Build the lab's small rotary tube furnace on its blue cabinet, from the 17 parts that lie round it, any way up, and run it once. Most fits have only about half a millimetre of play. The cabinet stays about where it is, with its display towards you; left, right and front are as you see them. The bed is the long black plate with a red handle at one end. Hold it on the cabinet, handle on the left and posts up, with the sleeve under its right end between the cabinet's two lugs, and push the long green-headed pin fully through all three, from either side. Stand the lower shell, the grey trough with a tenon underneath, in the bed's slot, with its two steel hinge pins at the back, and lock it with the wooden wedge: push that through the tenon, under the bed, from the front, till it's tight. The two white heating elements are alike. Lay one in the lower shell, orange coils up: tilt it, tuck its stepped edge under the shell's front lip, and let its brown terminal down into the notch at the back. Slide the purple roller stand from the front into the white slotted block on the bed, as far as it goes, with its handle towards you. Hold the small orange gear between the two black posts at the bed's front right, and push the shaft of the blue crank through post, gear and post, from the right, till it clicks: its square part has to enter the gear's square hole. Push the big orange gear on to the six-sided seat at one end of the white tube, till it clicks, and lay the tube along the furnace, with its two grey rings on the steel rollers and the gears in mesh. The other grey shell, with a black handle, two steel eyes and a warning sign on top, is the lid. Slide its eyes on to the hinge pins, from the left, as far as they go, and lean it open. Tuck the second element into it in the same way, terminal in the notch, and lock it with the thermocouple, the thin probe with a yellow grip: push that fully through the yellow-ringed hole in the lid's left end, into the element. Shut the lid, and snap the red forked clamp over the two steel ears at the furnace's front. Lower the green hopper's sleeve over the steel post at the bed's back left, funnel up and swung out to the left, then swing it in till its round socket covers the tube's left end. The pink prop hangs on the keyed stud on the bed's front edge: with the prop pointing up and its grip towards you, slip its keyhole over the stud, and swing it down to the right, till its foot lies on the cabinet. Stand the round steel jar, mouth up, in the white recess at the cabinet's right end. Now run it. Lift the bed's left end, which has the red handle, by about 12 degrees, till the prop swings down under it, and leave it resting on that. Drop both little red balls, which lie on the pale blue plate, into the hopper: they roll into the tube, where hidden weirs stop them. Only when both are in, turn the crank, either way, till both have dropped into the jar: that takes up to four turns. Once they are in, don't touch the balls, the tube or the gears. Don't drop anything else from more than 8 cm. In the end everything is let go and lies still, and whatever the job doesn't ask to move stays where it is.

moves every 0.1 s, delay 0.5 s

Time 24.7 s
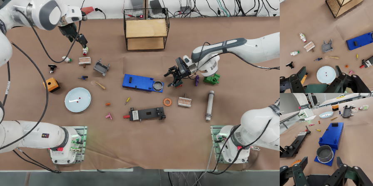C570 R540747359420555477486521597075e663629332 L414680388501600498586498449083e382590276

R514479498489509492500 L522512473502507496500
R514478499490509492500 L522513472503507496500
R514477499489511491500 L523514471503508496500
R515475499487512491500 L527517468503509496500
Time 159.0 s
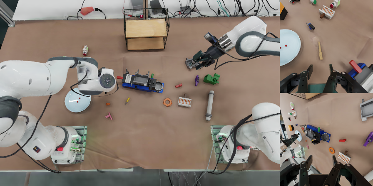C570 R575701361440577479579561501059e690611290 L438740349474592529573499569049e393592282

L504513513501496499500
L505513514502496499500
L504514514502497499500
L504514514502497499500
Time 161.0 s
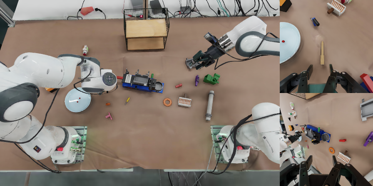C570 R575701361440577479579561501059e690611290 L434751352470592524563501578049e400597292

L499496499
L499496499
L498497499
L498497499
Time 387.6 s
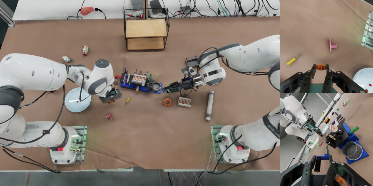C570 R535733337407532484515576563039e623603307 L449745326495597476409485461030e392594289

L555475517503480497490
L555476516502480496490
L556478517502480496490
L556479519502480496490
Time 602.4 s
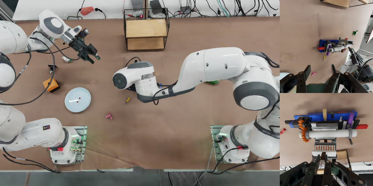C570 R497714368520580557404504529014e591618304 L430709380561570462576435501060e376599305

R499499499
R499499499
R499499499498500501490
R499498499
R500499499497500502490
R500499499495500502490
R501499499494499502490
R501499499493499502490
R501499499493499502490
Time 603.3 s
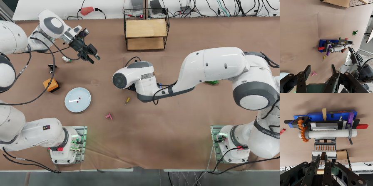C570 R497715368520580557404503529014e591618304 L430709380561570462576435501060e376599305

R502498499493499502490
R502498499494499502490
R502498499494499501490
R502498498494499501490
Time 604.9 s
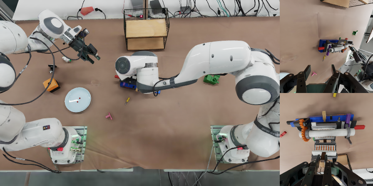C570 R497714371516588545404503529014e595618308 L430709380561570462576435501060e376599305

R501499498
R501499498
R501499498
R502499499
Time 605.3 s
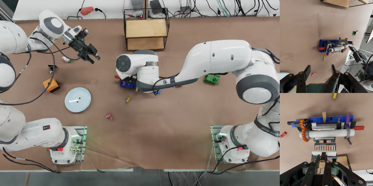C570 R497714371515589543404503528014e595618308 L430709380561570462576435501060e376599305

R502499499
R502499499
R502499499
R502499499
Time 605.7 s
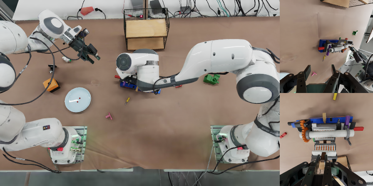C570 R497714370514590541404503528014e596617309 L430709380561570462576435501060e376599305

R502499499
R502499499
R502499500
hold
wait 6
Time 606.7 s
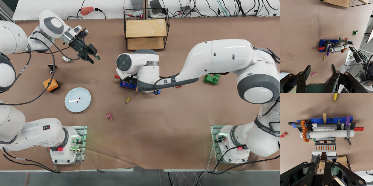C570 R497714370514590542404503527014e596617308 L430709380561570462576435501060e376599305

R500501501
R500501501
R500501501499500499490
R500501501
R500502502
R499501502
R499502502
R499502501
R499502502
R499503502499500500490
R499503502
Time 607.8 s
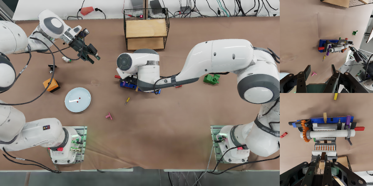C570 R498714370515590541404503528014e596617309 L430709380561570462576435501060e376599305

R499503502
R499502501
R499502501
R499502501
R499502501
R499502501
R499502501
R498502501
R498501500
R498501499
R498500499
R498500498
R498500498
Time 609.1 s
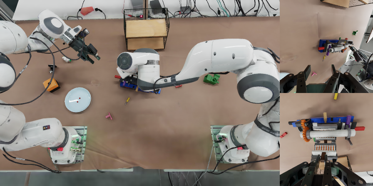C570 R498714371515590541404503528014e596617309 L430709380561570462576435501060e376599305

R498500498
R498500498
R498500498
R498500498
R498500499
R499500499
hold
hold
R500499499499500500490
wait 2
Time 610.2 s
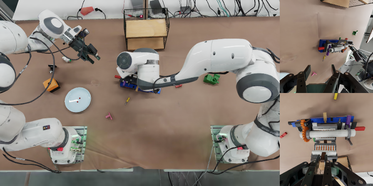C570 R498715371515590540404503528014e596618309 L430709380561570462576435501060e376599305

R500499499498500501490
hold
R500498499
R500498499
R500498499
R500498499
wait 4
R502501502
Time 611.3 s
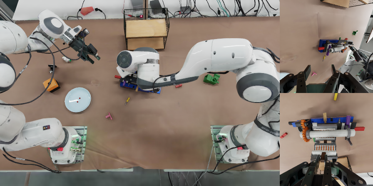C570 R498714371515591539404503528014e596618309 L430709380561570462576435501060e376599305

R502501502
R502501502
R502501501
R502501501
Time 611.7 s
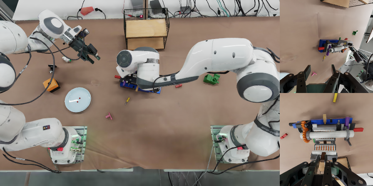C570 R497714370514591538404503528014e596618310 L430709380561570462576435501060e376599305

hold
hold
hold
hold
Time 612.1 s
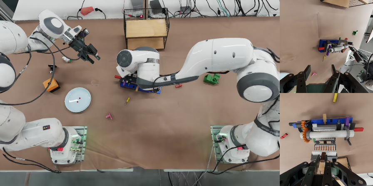C570 R497714370514591538404503528014e596618310 L430709380561570462576435501060e376599305

hold
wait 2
R501500500500500500490
R501500500499500500490
R501501500498500500490
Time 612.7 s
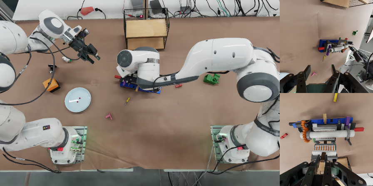C570 R497714371514591538404503528014e596618310 L430709380561570462576435501060e376599305

R501501501497500501490
R501501502495500501490
R501501502493500502490
R501501503492500502490
R501501503492500502490
R501501503491501502490
R501501503491501501490
R501502503491501501490
R500502503491500501490
R500502504491500501490
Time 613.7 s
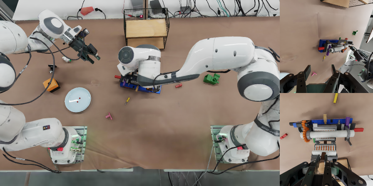C570 R498714371512593534404503527014e597618310 L430709380561570462576435501060e376599305

R500503504490501501490
R500503504490501501490
R500503504490501501490
R500503504490501501490
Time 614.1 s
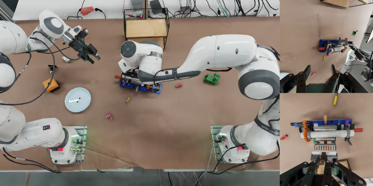C570 R498714372510595529404502527014e598618312 L430709380561570462576435501060e376599305

R500503504490500500490
R500504505490500500490
R500504504489501500490
R500504504489501500490
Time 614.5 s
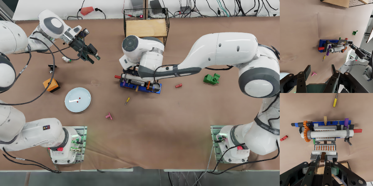C570 R499714373508597524404502527014e599618313 L430709380561570462576435501060e376599305

R500504504489501501490
R500504504489501501490
R501504504489501501490
R500503504491501500490
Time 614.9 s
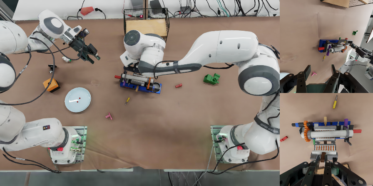C570 R499714375507598519403502526014e600619315 L430709380561570462576435501060e376599305

R500503503492501500490
R500503502494500500490
R500503501495500499490
R500503501495500499490
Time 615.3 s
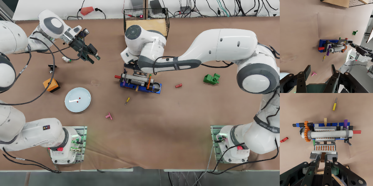C570 R499715375505599513403502526014e600621317 L430709380561570462576435501060e376599305

R500503501495500499490
R500503502496501500490
R500502501497501500490
R499502500
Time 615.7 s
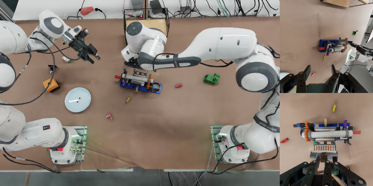C570 R499715376505599509404502526014e601622318 L430709380561570462576435501060e376599305

R499502499
R499501498
R499501498
R499501498
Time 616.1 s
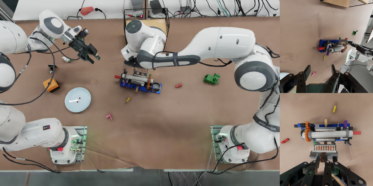C570 R499715376505600506404503526014e600624320 L430709380561570462576435501060e376599305

R499501498
R499501498
R499501498
R499501498
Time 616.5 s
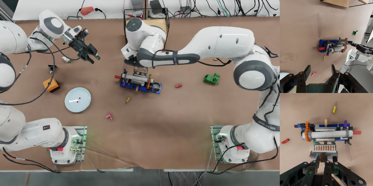C570 R499715377505600505404504526014e600625320 L430709380561570462576435501060e376599305

R499501498501500500514
R499501498501500500511
R499501498501500500511
R499501499501500500505
R499497501
R500494504
R500494504
R501494504
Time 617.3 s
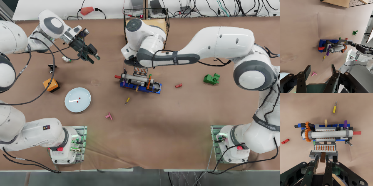C570 R499716376505600504404504526023e600625320 L430709380561570462576435501060e376599305

R501495504
R502495504
R503495503
R502497501
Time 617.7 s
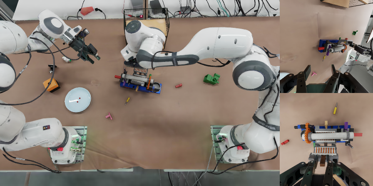C570 R499717375506600504403504526025e600626321 L430709380561570462576435501060e376599305

R502499500
hold
R502502499
R502502499
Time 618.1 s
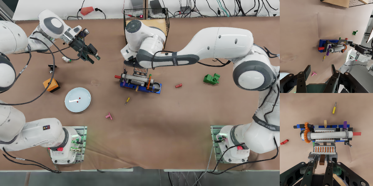C570 R499716376505600505404503526025e600625320 L430709380561570462576435501060e376599305

R501502499
hold
hold
hold
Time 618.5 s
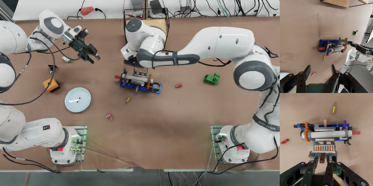C570 R499715377505600505404503527025e600625320 L430709380561570462576435501060e376599305

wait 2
R500489500
R499478499
R499469496504503502500
R499463492507506504500
R500467480512509507500 L507503493503502502487
R503474470516510510500 L513506487506503504487
R508485464518510510500 L522511477509504507488
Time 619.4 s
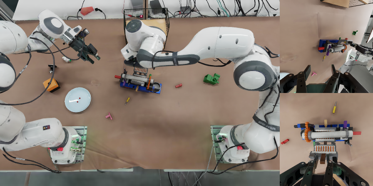C570 R499715376505600506404503526025e600624320 L430709380561570462576435501060e376599305

R514493462518510510500 L528514469510505508500
R516497470515508508500 L525512470509505507500
R516499475513506507500 L525513469509505508500
R513498480513506508500 L524514470510505508500
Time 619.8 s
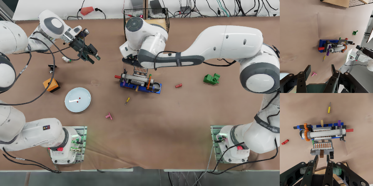C570 R496705375500599514406496533025e603618315 L431709380560570462576435500054e376598304

R509498481513506509500 L527517469511505509500
R507497486510504507500 L521513475508504507500
R506496485511504507510 L522513474508504508500
R503495485512504508510 L523514474508503509500
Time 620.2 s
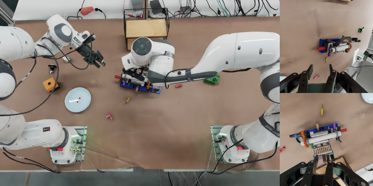C570 R497703364492595530411480541025e609606305 L439714372553578466580441490047e381595298

R501495482513504510509 L527517472509503510500
R501495484510503508500 L522513477507502508500
R502494483510503508500 L522514475507503509500
R501493484511503509500 L521515476508504511500
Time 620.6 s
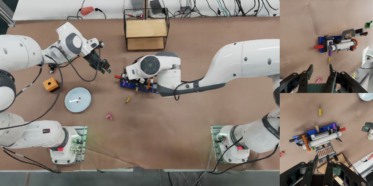C570 R500704358488590541415469543025e612601297 L446719364544585471584449479047e385593291

R500493482513504511500 L524518473509505512500
R500494484510503509500 L520513478507504510500
R500494483510503509500 L523514477507505510500
R499493483511502510500 L523516477507505511500
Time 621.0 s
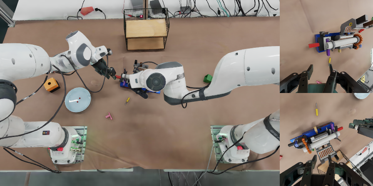C570 R500705352483584551420458543035e613598292 L454724356537590477586457471047e388592287

R499493481512503512500 L527520475508505512500
R500494485509502509500 L525517480506504508500
R501493484510503509500 L529521479505504507500
R500491484511503510500 L529525479505505508500
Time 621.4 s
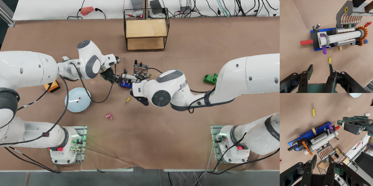C570 R501705347479577561426447542035e614596287 L460730348527595483588468464047e391592284

R499491480513504513500 L533530477506506510500
R498492484510503510500 L530524482504504506500
R499492477512503512500 L528528487503504505500
R498492473514503515500 L523530494503504506500
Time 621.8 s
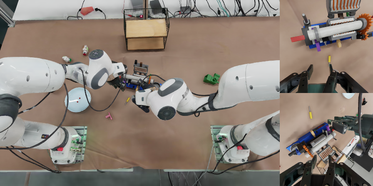C570 R502706342474569568433436539035e614595284 L465734341516598491588482457047e393593284

R498492477512502513500 L519525501502502505500
R497494473511501513500 L519523502
R496494476510501513500 L516520504
R495494478509501513500 L513518507
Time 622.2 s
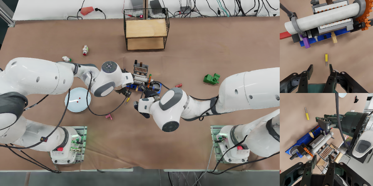C570 R503707336470559575442427535035e613595281 L470740333506600497586494450047e397594288

R494497480507501510500 L512515507
R492500482506500509500 L513511506
R490501484505500508500 L514507505
R489504486504500507500 L514505505
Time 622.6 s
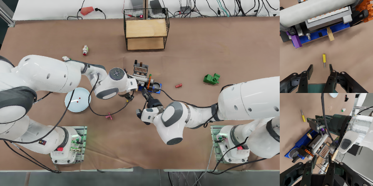C570 R504707330466546582453416527035e612595278 L472747331500600500585500447047e400597293

R489505486503500506500 L513504505
R489506488502499505500 L513504505
R489505488502499505500 L511505504
R490505488503500506500 L508505502
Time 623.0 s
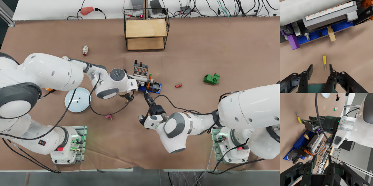C570 R506705325464535586462410521035e611595276 L472750331500600499585500447047e402599296

R490504489502500505500 L504504501
R489505490501499503500
R489505492
R489504495 L497497500
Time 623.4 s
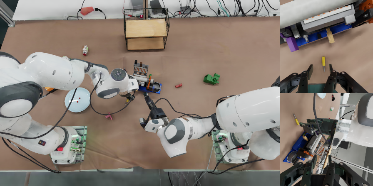C570 R506705322463530588467407518035e609596276 L474750332501600500585500448047e402599297

R489503495 L497496500
R489504495 L497496500
R490504496 L497496500
R492504497 L497496500
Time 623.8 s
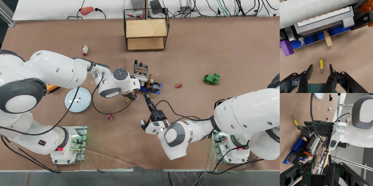C570 R506705320462527589471406516035e608596276 L476752332501600499585498448047e404601300

R493503499 L497496500
R496501501 L497497500
R498500501 L497497499
L497498498
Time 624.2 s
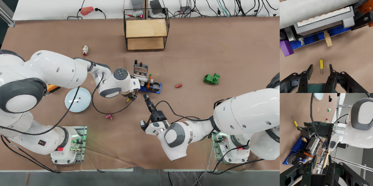C570 R505705319461526588471405515035e607597277 L476752333501600499585498448047e404601300

R501498501 L497499498
R502498501 L498500497
R502498501 L498501497
R502498501 L499501497
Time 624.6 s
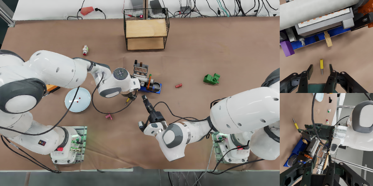C570 R503707319461527588472405516035e605598278 L476751333501600499585499448047e404601300

R502498501 L500501498
R502498501
R502498501
R502498500
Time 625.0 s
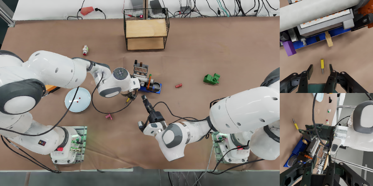C570 R503707319461527588472405516035e605598278 L476751333500600500585499448047e403600299

R501498500
R501498500
R501498500
R501498499 L501504500501497500500
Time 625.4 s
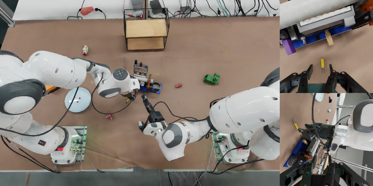C570 R503707319461527588472405516035e605598278 L475751332500600499585500448047e403600299

R501498499 L502509501502495499500
R501498500 L501514501502495499500
R501498500 L501518502501497500500
R502498500 L500522502
R502498500 L502524503
L503524503
L504523503
L505522504
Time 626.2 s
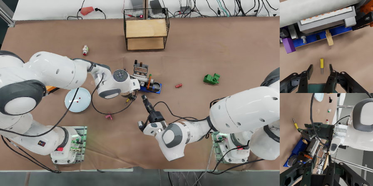C570 R503707319461527588471406516035e605598278 L475752332500600501587500451047e404601299

L505519505
L506517505
L507516506
L507516506
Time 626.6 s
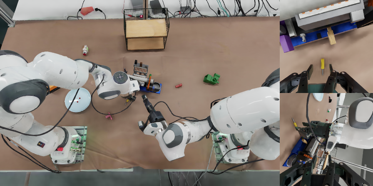C570 R503706319461526588471405516035e606598278 L474755332500600502588501452047e406602300

L507515506
L507514506
L507513506
L507512506
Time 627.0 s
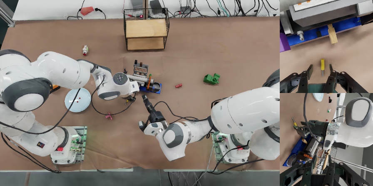C570 R503706319461526588471405516035e606597278 L474758331500600501588501452047e407603302

L506511505
L505509503
L503505502
hold
